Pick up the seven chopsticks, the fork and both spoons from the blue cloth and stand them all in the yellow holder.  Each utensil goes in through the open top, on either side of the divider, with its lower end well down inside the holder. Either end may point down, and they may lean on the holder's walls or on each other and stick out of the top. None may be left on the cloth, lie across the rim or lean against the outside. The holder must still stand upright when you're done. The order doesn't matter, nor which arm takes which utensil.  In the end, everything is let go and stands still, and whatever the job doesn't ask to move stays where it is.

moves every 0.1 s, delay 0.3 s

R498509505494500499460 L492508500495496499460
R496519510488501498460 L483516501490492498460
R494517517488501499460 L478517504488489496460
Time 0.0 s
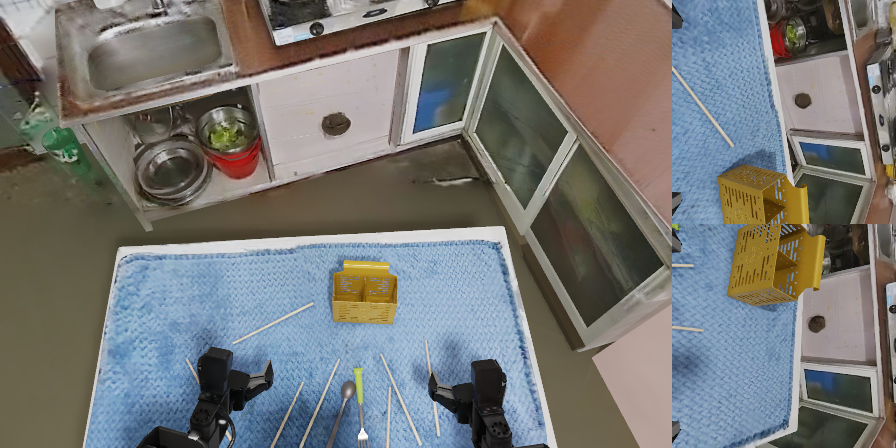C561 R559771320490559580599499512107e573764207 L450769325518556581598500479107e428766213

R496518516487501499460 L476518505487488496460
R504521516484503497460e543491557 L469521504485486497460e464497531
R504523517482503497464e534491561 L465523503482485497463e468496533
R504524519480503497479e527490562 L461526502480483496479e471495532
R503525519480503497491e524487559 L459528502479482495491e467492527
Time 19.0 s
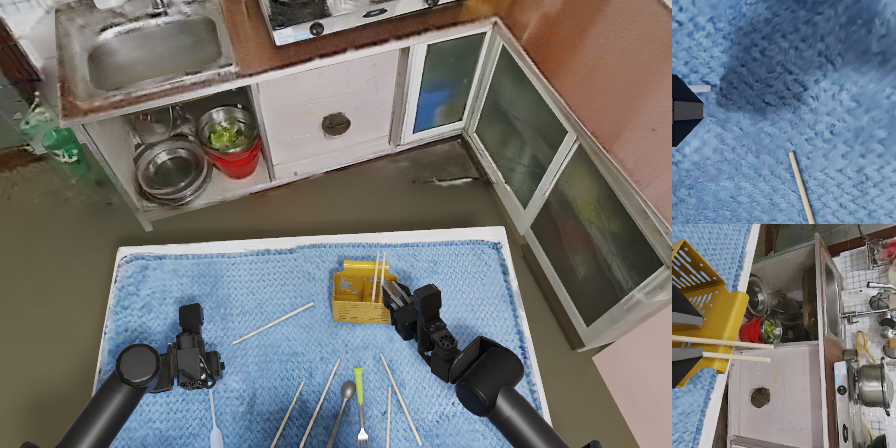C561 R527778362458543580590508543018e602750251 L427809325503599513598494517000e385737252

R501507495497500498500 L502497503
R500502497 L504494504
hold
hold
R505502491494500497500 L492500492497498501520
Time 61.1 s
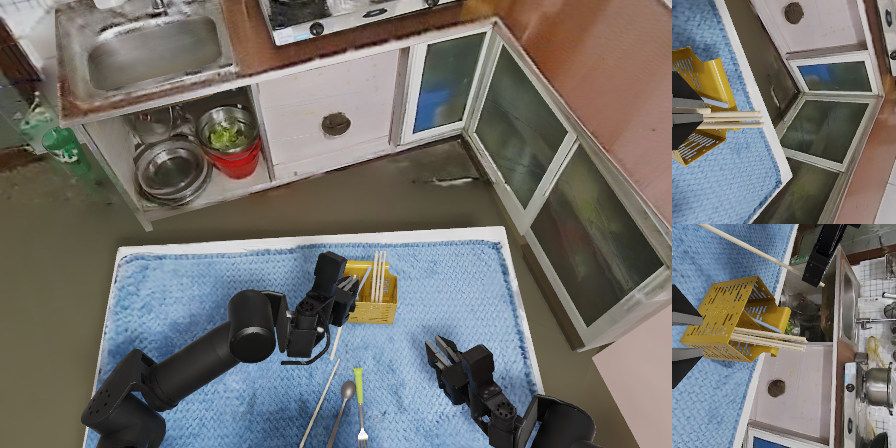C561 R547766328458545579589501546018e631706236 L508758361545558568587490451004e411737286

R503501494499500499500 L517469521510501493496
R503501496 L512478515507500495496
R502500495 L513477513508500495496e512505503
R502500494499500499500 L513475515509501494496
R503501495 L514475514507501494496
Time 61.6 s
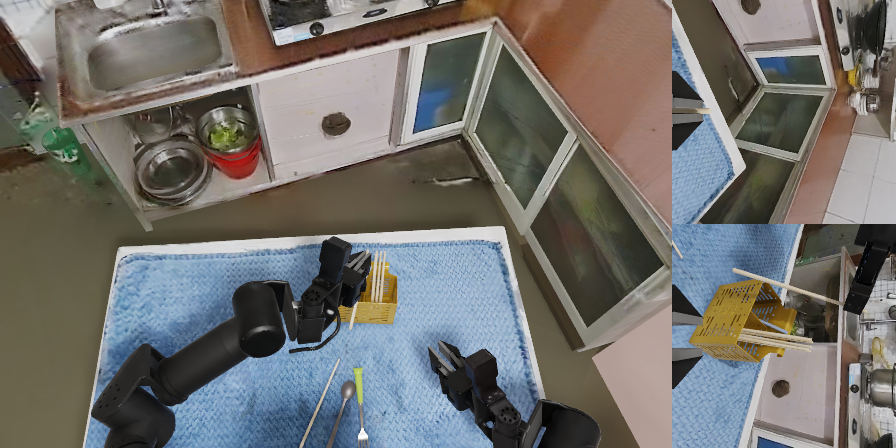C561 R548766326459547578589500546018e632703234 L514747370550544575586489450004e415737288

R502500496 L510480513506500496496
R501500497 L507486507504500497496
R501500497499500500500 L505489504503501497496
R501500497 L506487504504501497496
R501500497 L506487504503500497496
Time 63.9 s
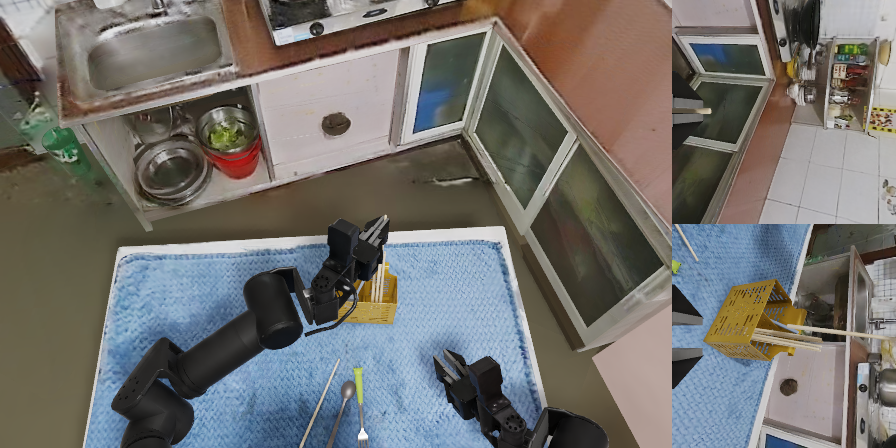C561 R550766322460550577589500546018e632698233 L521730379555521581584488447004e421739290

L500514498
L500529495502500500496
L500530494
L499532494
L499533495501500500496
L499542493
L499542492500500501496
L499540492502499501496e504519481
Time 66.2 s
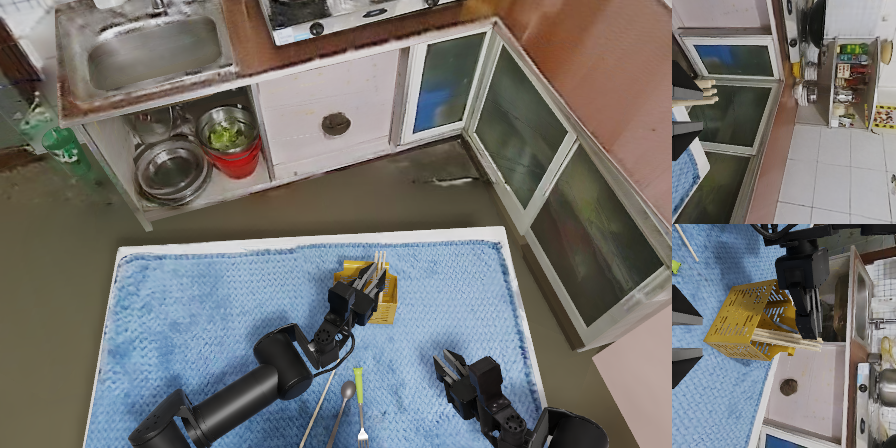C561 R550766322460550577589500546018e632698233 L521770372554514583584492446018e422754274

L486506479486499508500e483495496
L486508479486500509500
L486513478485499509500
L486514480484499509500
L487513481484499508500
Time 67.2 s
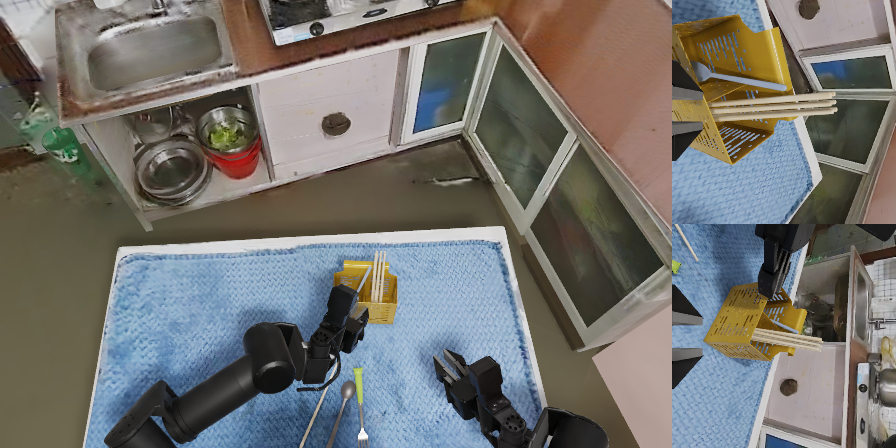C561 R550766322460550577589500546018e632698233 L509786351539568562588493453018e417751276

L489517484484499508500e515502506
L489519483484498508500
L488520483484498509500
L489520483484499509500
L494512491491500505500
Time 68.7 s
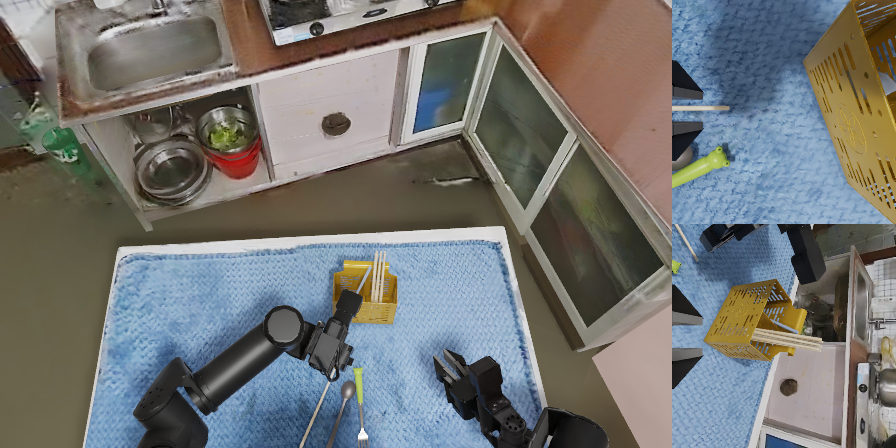C561 R550766322460550577589500546018e632698233 L496808331506599511591499459018e427746286

L495505499497500502500
L497504498496500502500
L499502499e499489508
Le497490507
L497498503
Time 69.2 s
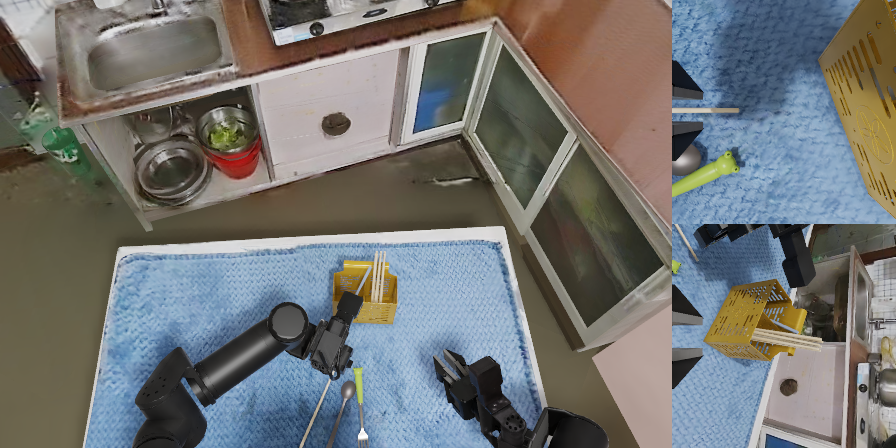C561 R550766322460550577589500546018e632698233 L495811329503600505591500459018e428742289

L498499502
L499499502
hold
hold
L501514504498499501500
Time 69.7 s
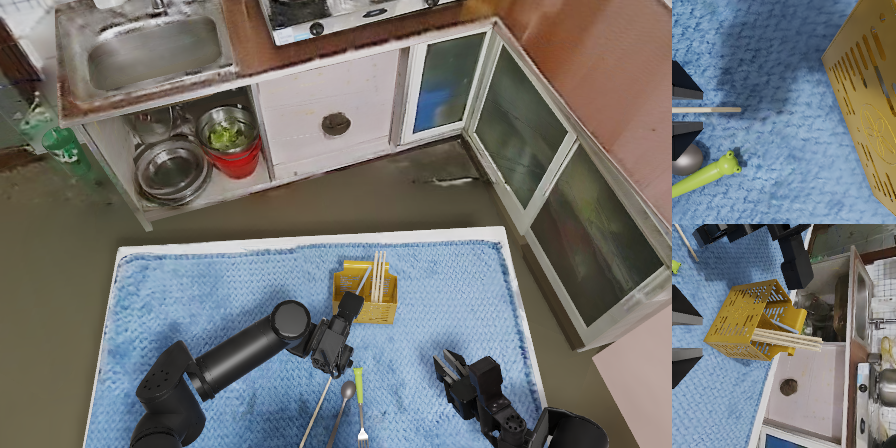C561 R550766322460550577589500546018e632698233 L495811329502600504591500459018e429740291

L502529507496499502500
L502521504497500502500
L501514502
L501516503499500500500
L501515500
L501510500
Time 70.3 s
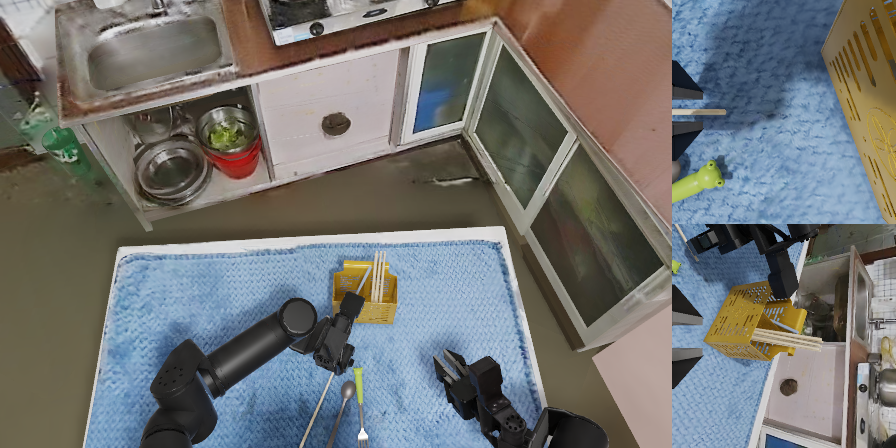C561 R550766322460550577589500546018e632698233 L496819331500600501592500460018e433740292

L502505500
L501503499
L501501499500500500482
L501501499500500500482
L501502499500500501490
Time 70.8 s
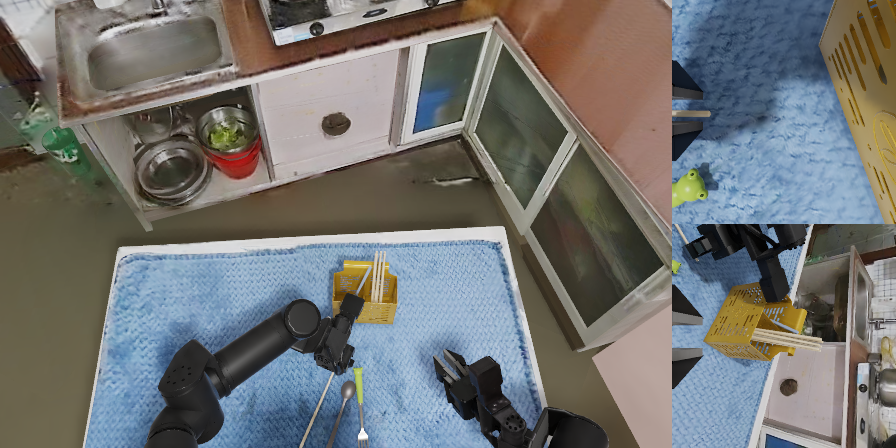C561 R550766322460550577589500546018e632698233 L496824332500600500592500460018e436741293

L500502499
L500501499
L500501498
L501491500501500499496
L501480501
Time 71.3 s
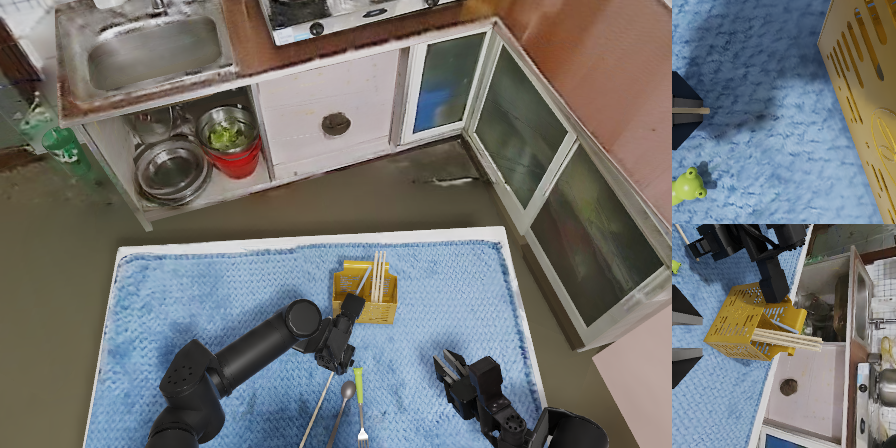C561 R550766322460550577589500546018e632698233 L496824332500600500592500460004e435740293

L504466509507500495496e479493500
L508457516513501492496
L509452520516501491496
L512451523517501490496
L513451524517501490496
L513452524517500490496
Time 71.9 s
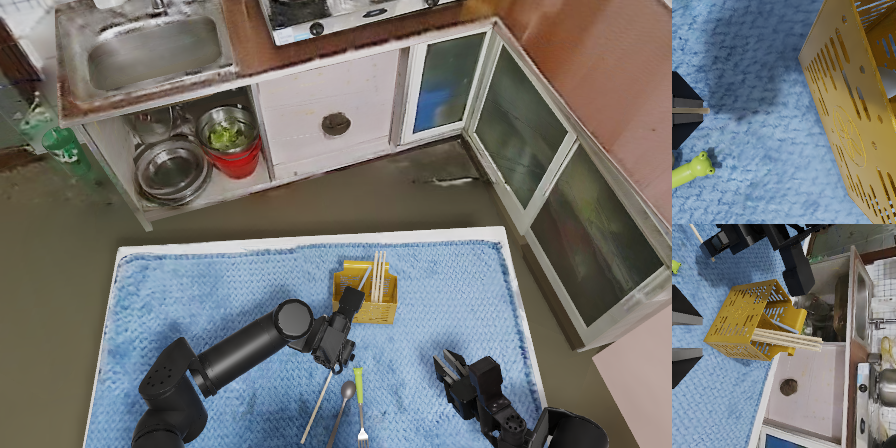C561 R550766322460550577589500546018e632698233 L499808336509599514591498459004e427739292

L514453526517500490496
L514454526517501490496
L514453526517501490496
L513452527517501490496e496502497
L513453528517501489496e499503497
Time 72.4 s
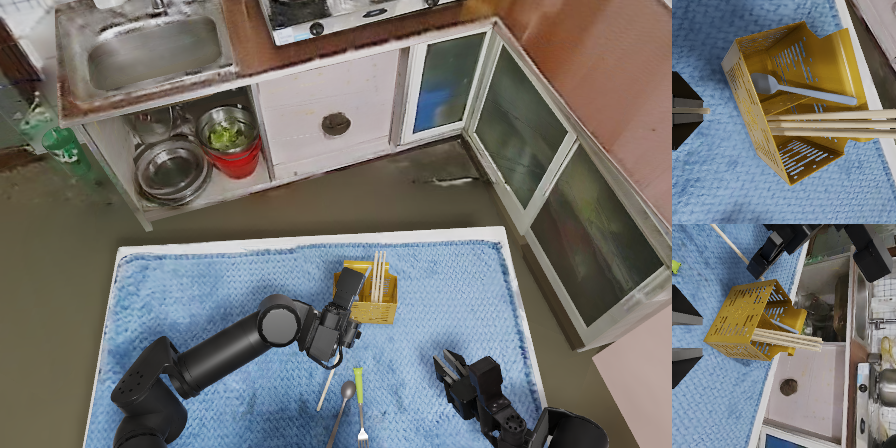C561 R550766322460550577589500546018e632698233 L506785349527587542590493456004e420737291

L515455526517500489496
L515455526517500490496
L514455526516501490496
L514453526516501490496
L514452527517500490496
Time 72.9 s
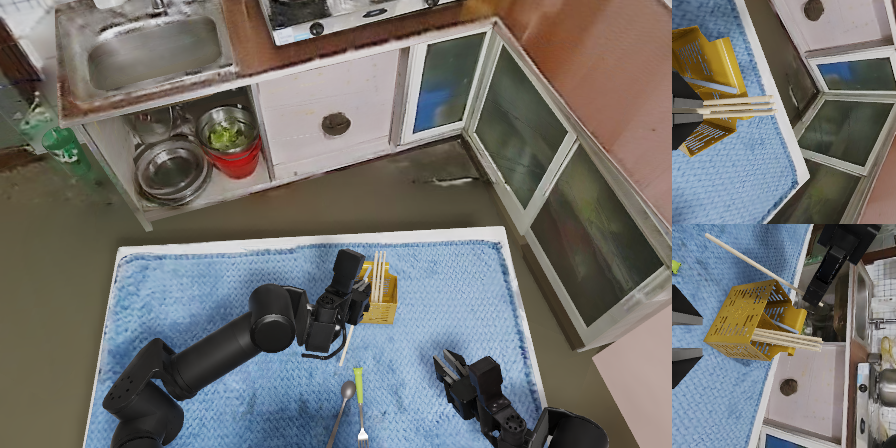C561 R550766322460550577589500546018e632698233 L514763363542564565588490453004e418737290

L515452525517501490496
L514453524516501490496
L509457519514500491496e511505501
L507461514513500492496e510507500
L504478507507500495496
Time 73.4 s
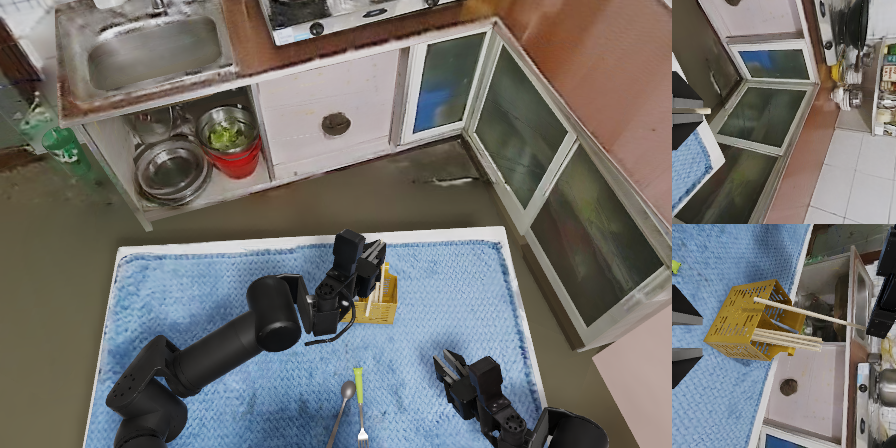C561 R550766322460550577589500546018e632698233 L522740375553534578585488448004e420736291

L501493502
hold
L499498500
L499498500
L500498500
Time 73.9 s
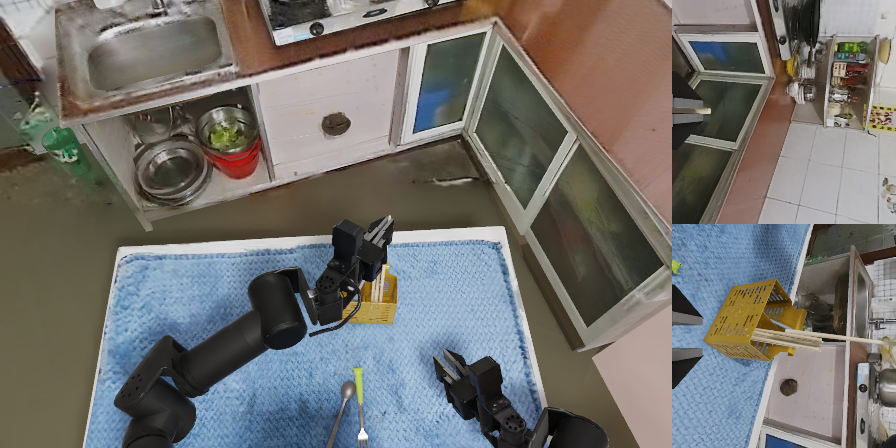C561 R550766322460550577589500546018e632698233 L523730379555521581584488447004e423738291

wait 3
L500514497
L500529495501500500496
L500528494
L500529494500500501496
L499531495502500500496
L500540492501500501496
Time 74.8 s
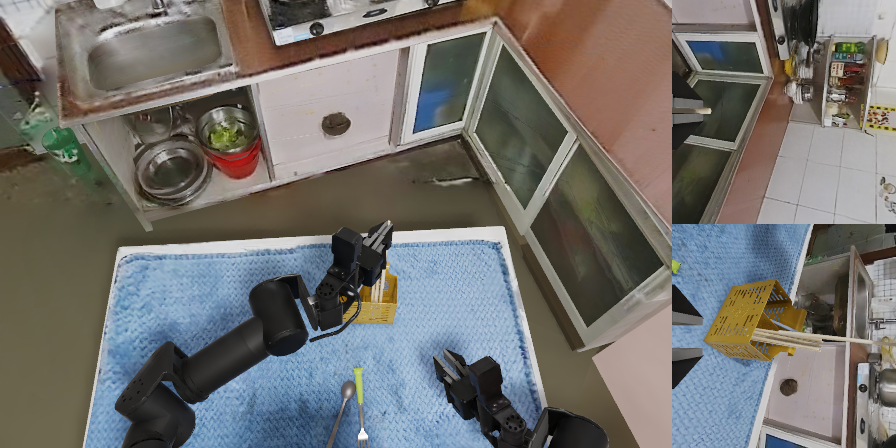C561 R550766322460550577589500546018e632698233 L524738377555520581584488446004e422741288

L499540492
L500539492501500500496e505519482
L499538493e506519482
L501538492500499500496
L500536493502499500496
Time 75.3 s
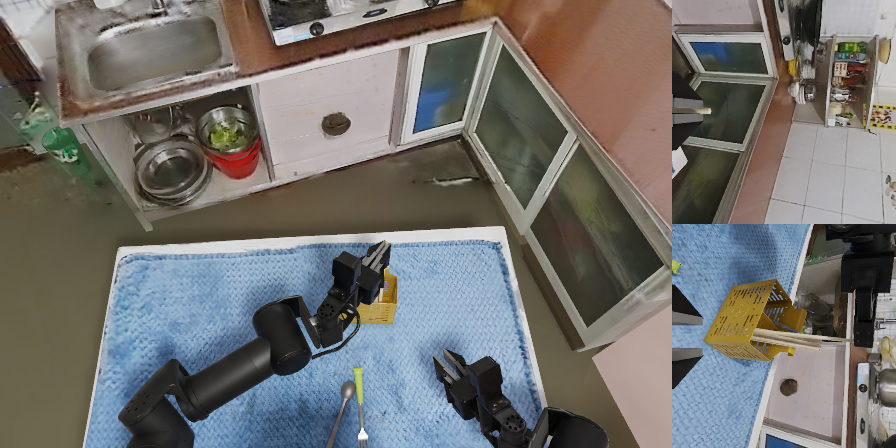C561 R550766322460550577589500546018e632698233 L523752375555516582584491446004e422747282

L502526494
L501522495
L501518496501500500496
L501517496500500501515
L501508497500501501515
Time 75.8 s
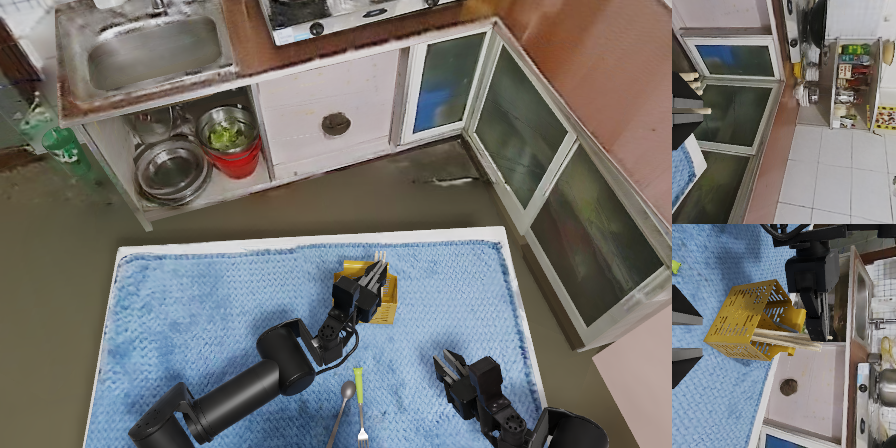C561 R550766322460550577589500546018e632698233 L523766372554514583584491447004e424754276

L501500500501501500512
hold
hold
hold
hold
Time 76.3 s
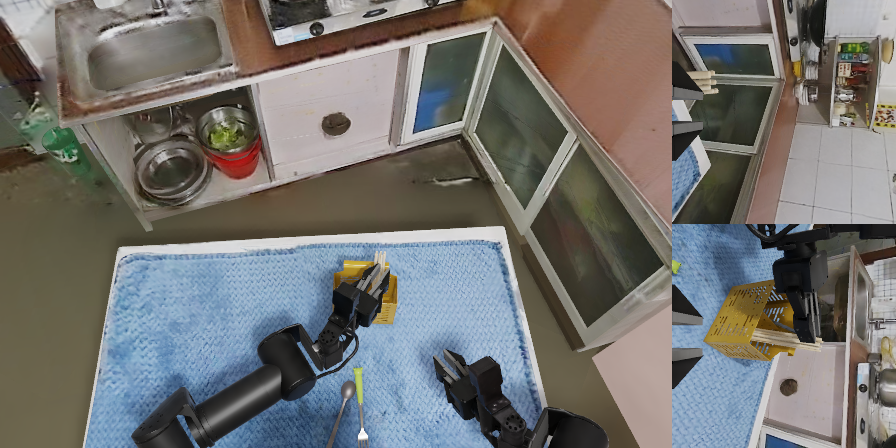C561 R550766322460550577589500546018e632698233 L523770371554514583584492446018e424755275

L493500490498500501500
L485499481497501503500
L478499475496501504500
L475498474496501504500e469495482
L476497476497501503500e472495482
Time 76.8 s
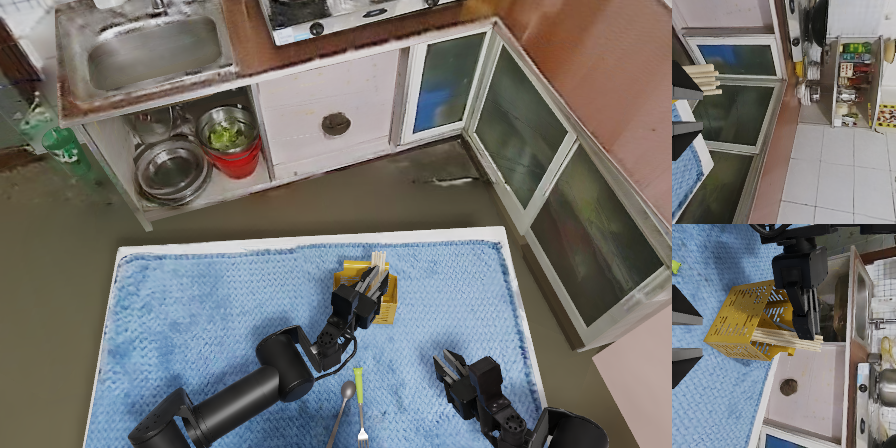C561 R550766322460550577589500546018e632698233 L520770368554517582584493446018e420754273

L475497476497501503500
L474497475496501504500
L473497475496501504500
L482497484498501502500
L481498483497501502500
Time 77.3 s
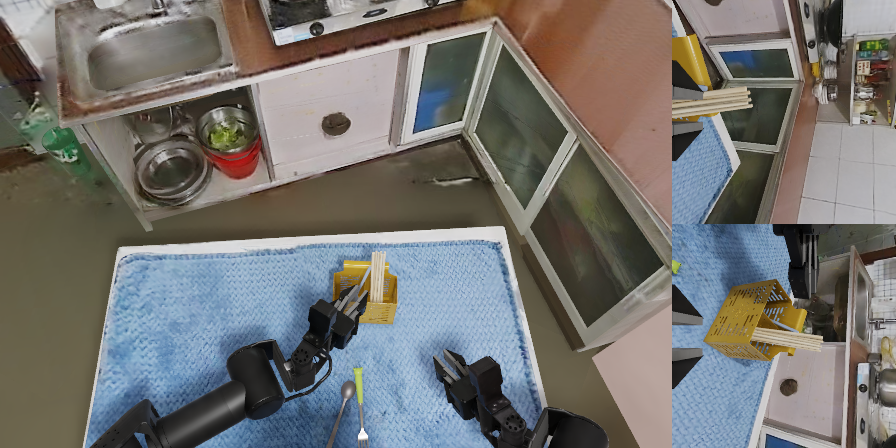C561 R550766322460550577589500546018e632698233 L507769356554526580583495445018e405750266

L477498478496501503500
L471497476496501505500
L481498484497501503500
L481497484498501503500e483487485
L477498478497501503500e479481481
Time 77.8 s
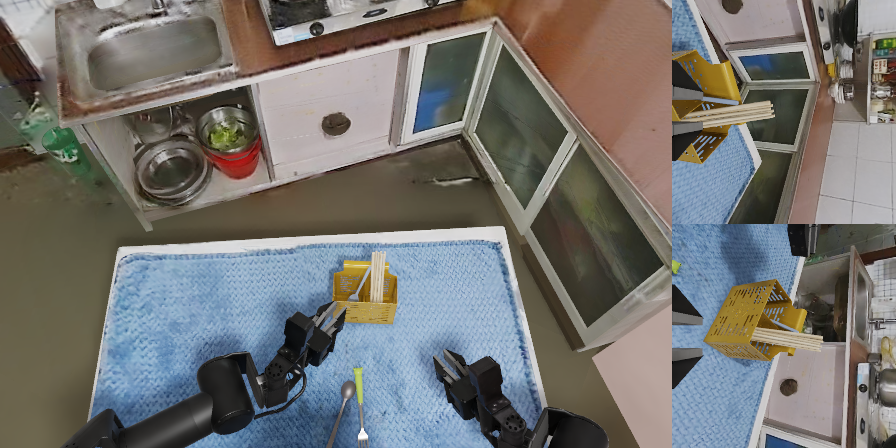C561 R550766322460550577589500546018e632698233 L496768345555534577582496443018e392742260

L471498475496501504500
L481498484497501503500
L482498484498501503500
L479498480497501503500
L477499480496501503500
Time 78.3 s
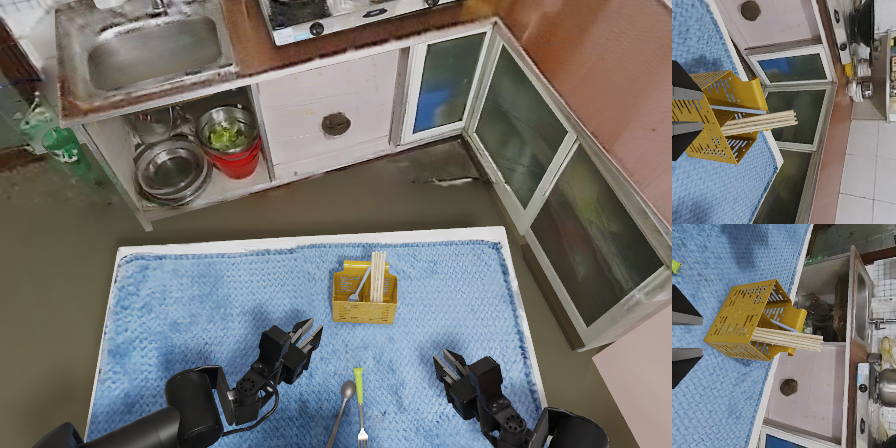C561 R550766322460550577589500546018e632698233 L484767337554541574581498442018e382730253

L482499484497501503500
L485500487498501502500
L488501490498501502500
L490502492
L493501493
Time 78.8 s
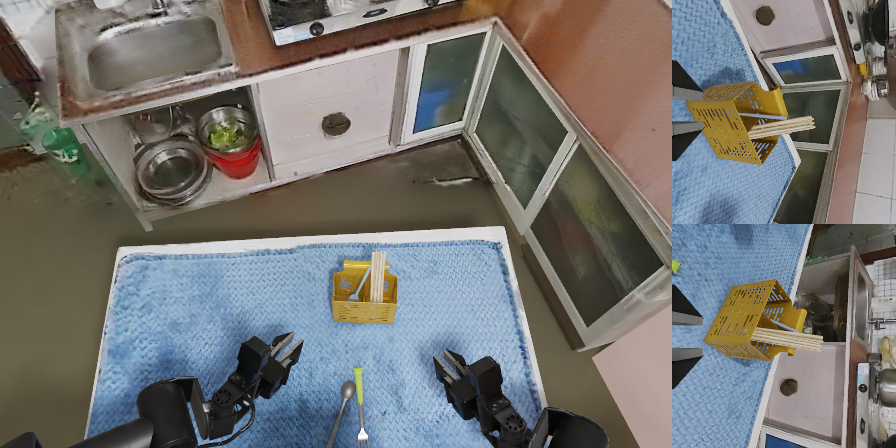C561 R550766322460550577589500546018e632698233 L475766329553547571580499440018e375718248

L494501494
L494502494498500501500
L495501495
L495501495
L495501495499501501500
